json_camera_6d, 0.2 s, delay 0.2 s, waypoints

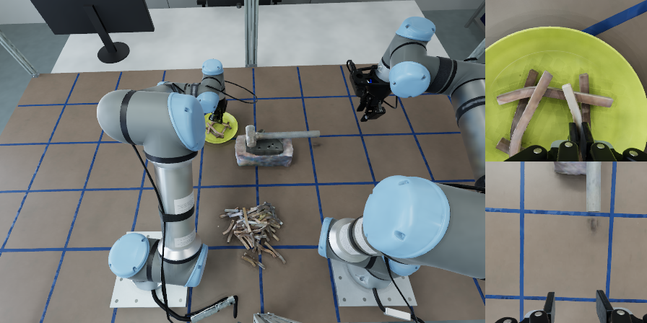R 405 -161 871, 0 49 87, -7 -87 49, 42. L -104 -188 1188, 2 50 87, 45 -78 43, 8. Camera 975, -3 -49 -87
{"right": {"position": [0.405, -0.161, 0.871], "rotation": [-0.998, 0.057, -0.032, -0.065, -0.871, 0.487], "gripper": 0.042}, "left": {"position": [-0.104, -0.188, 1.188], "rotation": [-0.893, -0.379, 0.241, 0.449, -0.781, 0.435], "gripper": 0.008}}

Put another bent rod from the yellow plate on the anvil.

{"right": {"position": [0.406, -0.161, 0.871], "rotation": [-0.998, 0.059, -0.032, -0.067, -0.868, 0.492], "gripper": 0.042}, "left": {"position": [-0.065, -0.213, 1.069], "rotation": [-0.891, -0.384, 0.242, 0.453, -0.781, 0.430], "gripper": 0.000}}
